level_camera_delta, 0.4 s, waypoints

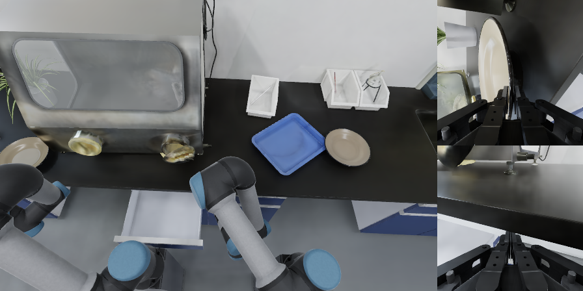R 3 1127 439, -34 26 90, 94 1 35, 1. L -845 1006 476, -34 50 80, 21 87 -46, 7. Camera 1069, 2 85 53, 100 -2 0

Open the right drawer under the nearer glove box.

R500506490500500500499 L498460498496477488493
